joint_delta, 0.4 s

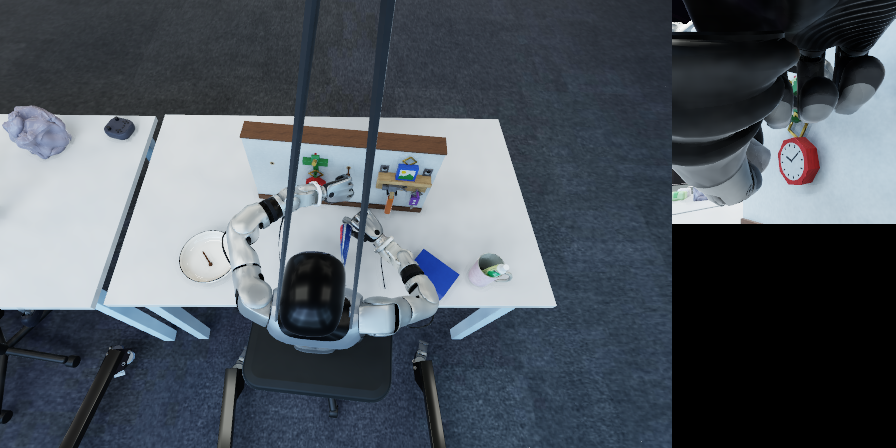R joints -22 -48 44 13 -39 -27 -36, 321 -50 119, 5 87 -50, 44 43 79, 16, tips -41 78 127, -38 108 127, -32 75 77, -47 78 73, -57 81 60. L joints -79 36 -79 20 67 -15 7, 414 -23 187, 68 2 -74, 3 -100 1, 37, tips 12 73 133, 10 123 131, 14 81 76, 29 84 75, 42 84 66. Camera -196 -47 1057, 48 3 -88, 9 -100 2

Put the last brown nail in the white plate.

R500500500500500500500484t500500500i500500500l500500500 L467454499551508490511504t500500500i500500500
